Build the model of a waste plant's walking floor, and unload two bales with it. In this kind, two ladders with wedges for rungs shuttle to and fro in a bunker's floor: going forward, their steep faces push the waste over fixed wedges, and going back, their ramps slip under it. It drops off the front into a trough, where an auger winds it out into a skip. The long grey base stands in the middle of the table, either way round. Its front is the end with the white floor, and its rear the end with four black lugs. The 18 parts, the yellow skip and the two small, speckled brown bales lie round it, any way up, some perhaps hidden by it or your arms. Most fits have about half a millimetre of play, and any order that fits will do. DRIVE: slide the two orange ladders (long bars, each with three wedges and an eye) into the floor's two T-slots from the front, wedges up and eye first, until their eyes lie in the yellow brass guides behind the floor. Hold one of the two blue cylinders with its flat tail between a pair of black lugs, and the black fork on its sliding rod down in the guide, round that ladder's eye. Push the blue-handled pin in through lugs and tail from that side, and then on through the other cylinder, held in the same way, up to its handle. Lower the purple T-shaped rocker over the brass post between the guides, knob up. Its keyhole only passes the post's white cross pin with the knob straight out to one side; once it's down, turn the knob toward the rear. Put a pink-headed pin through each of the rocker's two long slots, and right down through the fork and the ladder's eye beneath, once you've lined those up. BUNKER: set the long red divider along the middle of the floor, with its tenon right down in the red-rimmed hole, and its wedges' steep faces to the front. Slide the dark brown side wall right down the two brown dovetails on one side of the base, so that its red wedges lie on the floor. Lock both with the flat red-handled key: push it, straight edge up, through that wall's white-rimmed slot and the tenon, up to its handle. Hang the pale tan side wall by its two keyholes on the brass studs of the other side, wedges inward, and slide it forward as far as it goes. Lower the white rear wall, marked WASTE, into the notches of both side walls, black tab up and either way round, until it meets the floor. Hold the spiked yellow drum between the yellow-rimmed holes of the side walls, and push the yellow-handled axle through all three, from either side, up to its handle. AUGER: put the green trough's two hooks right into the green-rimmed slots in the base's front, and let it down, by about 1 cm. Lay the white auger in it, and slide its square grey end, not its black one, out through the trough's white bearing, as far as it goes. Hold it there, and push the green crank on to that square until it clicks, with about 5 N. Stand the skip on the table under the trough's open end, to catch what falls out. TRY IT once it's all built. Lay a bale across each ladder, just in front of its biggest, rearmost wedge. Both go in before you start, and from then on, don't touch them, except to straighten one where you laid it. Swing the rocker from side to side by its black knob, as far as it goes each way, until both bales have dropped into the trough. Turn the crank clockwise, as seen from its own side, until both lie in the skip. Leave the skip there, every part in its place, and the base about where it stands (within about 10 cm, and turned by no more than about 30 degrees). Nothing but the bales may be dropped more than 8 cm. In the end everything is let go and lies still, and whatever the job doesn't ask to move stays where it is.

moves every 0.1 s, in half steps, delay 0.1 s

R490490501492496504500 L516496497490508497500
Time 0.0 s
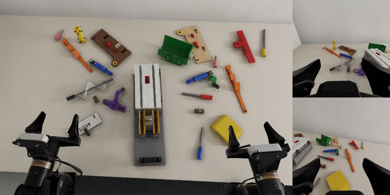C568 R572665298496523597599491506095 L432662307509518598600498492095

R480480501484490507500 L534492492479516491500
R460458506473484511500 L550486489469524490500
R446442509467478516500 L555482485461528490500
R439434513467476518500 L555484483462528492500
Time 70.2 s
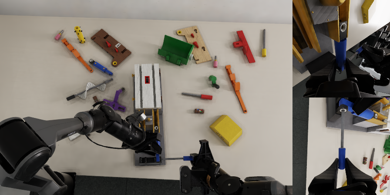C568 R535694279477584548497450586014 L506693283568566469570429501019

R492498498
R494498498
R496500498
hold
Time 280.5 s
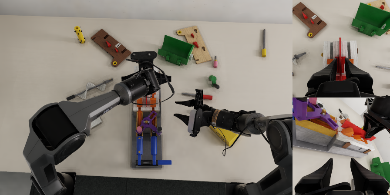C568 R523695322421547540511447584038 L497687350499586551600501500016

R505502520489510491484 L500484492500500500540
R510504540479518483484 L499470484500500500540
R519494563477530477492 L501462478500500500540
R524482575481536475500 L501460474500500500533
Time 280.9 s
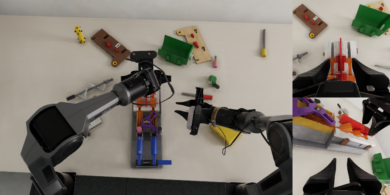C568 R525696325426554540513452587023 L496684349499586552600502500056

R528468581487542479500 L491468486498498502521
R531460584491548482500 L480478503496498506508
R521466561497534488500 L482488507496498506500
R521458561502536492500 L477496515496496506500
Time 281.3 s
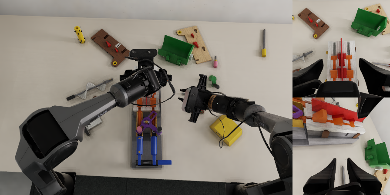C568 R529693336442565549527458587023 L496678347497586552600504499083

R523448565504538494500 L469502524496494508500
R519452555506532496500 L475504521496496506500
R521446557506536500500 L469510528497494510500
R523440561508540500500 L466516534497492512500
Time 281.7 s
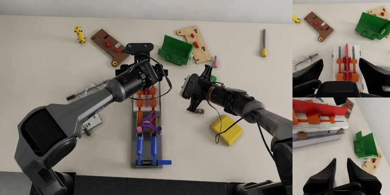C568 R533689344454568558540457581023 L492676351494585552600507501083

R526430569508550506500 L452520547497490516500
R526424569510552507500 L439522557497486518500
R519440547508538506500 L450518545497490516500
R516448537506534508500 L448520547499488516500
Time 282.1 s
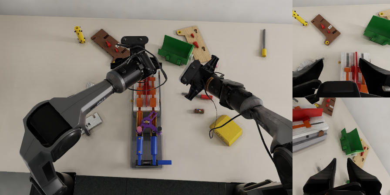C568 R536682353469566568557456569023 L485677358485585550599513507083

R514450533506532508500 L445520553501486516500
R514446537507536510500 L437522561503482518500
R514446537507536512500 L430524568505478518500
R514450533507536514500 L430526568507476518500
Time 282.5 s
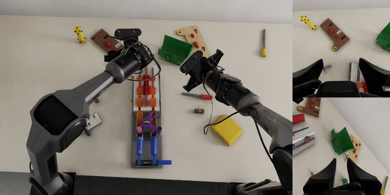C568 R539676358478564574569456558023 L477678366475583550597521514083

R514454531505536514500 L432526568509474516500
R509466524505526510500 L452522545507480510500
R507470524504528508500 L454524546513476509500
R507472526503534514500 L451528557518470507500
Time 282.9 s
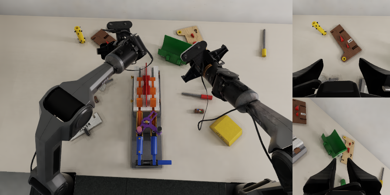C568 R540671362487561578580461545023 L467681376463578550593527526083

R507472524503532512500 L459526550516472507500
R509474524501536514500 L463532552520470503500
R507478524499542518500 L469536554526466501500
R505486524497548522500 L485544553532464494500
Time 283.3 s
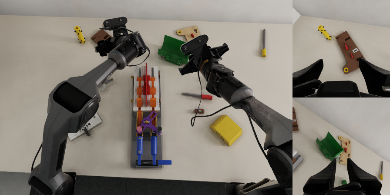C568 R541669365495561579589466531023 L462684384454572553587526541083

R503490520497550522500 L497552548534462490500
R501500516497550522500 L512562539531464482500
R497508514495550524500 L522572535531466478500
R493516512495550524500 L508572532521474483500
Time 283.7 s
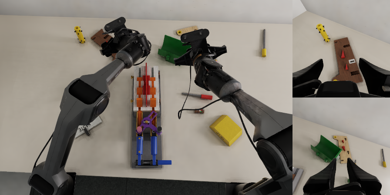C568 R541670369508563577597477508023 L462691393448565555579511561083

R489522511495550524500 L492570530513482489500
R486532509495550524500 L487550519506490496500
R484538509497550524500 L489530513504494498500
R489542511499546520500 L492516508
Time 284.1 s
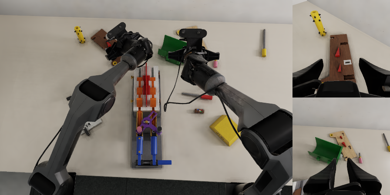C568 R539676371519568571598489484023 L463700396447564555573502568083

R491538511501538516500 L496510506
R493530510501532512500 L496510504
R494518508501524510500 L496512502
R499510510502516506500 L496510502
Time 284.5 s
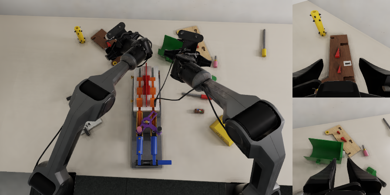C568 R538685372527570566594497465023 L463700396446564555572501569083

R501504510502512504500 L496508502
R503502512504508502500 L498506500
R503500512504506502500
R505498514504506500500
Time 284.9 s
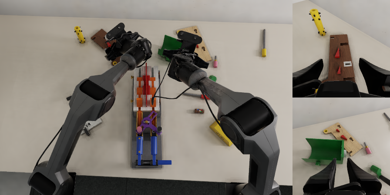C568 R537688373528571564592499461023 L462701397446564555572500569083

R505498518504506500500
R505494518504506500500
R505490514504504500500
R505486510
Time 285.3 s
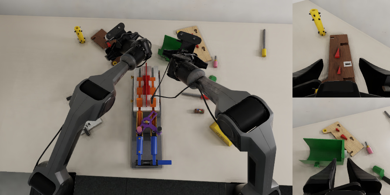C568 R537691375529572564591499460023 L462701397446564555572500569083

R504484508
R504484508
R504484508
R504488506
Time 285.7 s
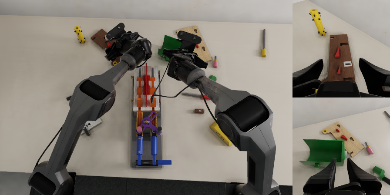C568 R537690375529571564591499459023 L462701397446564555572500569083

R504492502
R504494500
R504496498
hold
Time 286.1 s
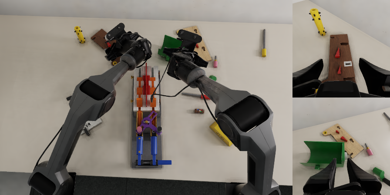C568 R538689376529571564591500459023 L462702397446564555572501569083

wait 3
L490510509
L481522517
L483522517
L481520517498500500500
